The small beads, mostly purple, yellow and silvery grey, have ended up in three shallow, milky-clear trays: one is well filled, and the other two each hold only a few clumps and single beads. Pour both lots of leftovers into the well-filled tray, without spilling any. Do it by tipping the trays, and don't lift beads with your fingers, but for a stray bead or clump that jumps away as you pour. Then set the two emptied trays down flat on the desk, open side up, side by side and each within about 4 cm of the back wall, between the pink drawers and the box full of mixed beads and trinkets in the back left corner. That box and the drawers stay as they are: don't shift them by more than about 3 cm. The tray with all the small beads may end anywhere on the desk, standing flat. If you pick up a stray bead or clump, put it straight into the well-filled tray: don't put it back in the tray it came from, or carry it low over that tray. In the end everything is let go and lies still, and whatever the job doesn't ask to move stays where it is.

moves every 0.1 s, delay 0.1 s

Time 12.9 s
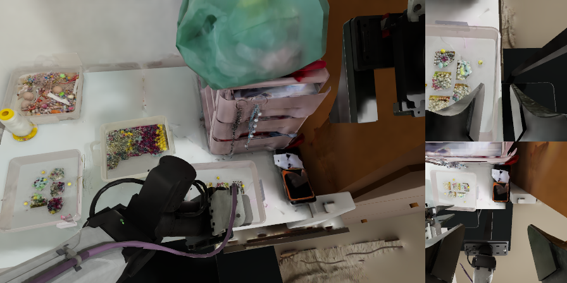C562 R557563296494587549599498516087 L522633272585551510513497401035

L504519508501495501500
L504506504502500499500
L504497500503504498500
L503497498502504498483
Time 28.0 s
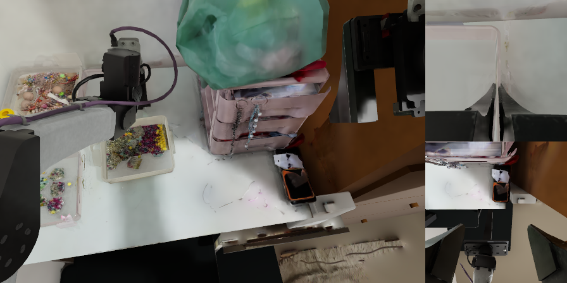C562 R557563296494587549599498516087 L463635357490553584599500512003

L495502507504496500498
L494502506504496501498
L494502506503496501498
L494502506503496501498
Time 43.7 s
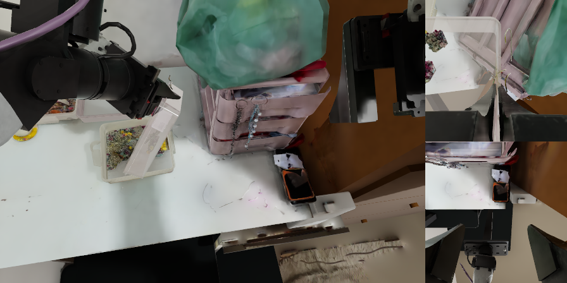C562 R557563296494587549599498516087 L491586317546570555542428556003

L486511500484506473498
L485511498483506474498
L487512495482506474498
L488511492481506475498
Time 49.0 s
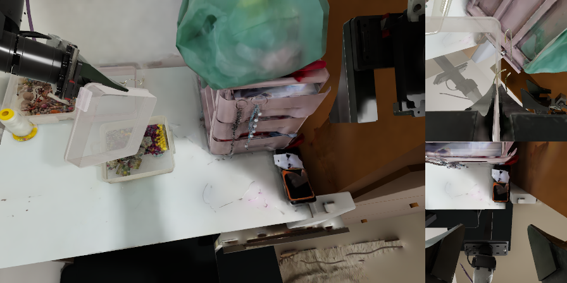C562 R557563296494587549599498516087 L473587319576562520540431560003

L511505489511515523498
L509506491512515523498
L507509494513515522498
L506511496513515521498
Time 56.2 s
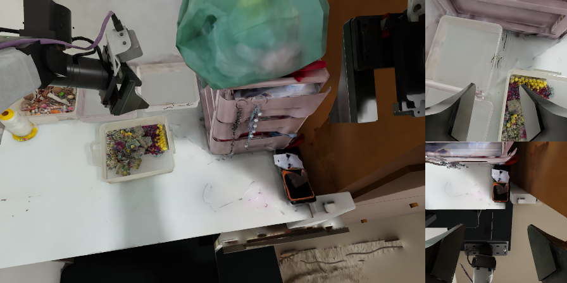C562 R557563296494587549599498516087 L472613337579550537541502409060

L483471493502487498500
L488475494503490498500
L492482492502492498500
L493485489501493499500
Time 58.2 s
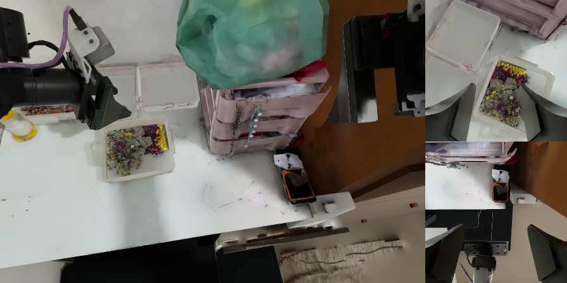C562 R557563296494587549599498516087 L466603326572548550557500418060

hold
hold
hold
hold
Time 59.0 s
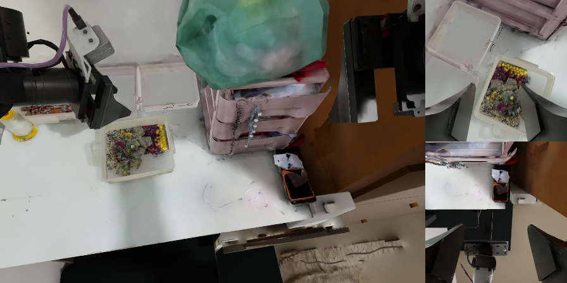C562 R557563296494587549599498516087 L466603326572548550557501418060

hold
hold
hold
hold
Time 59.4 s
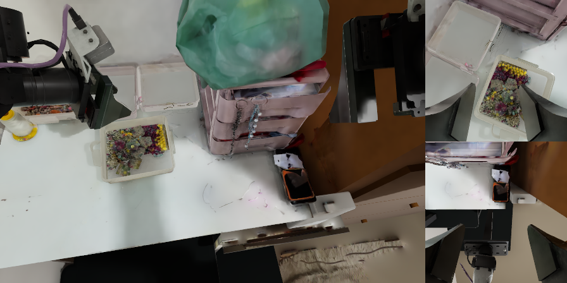C562 R557563296494587549599498516087 L466603326572548550557501418060

done
